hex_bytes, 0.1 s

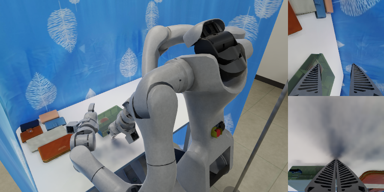R -165 735 700, -40 84 37, -70 -1 -71, 0. L -271 653 789, -13 35 93, -5 -94 35, 94. Camera 756, 0 56 83, 100 0 0

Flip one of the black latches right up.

7E37FF7DC8008067F7FFF800800800800800800354
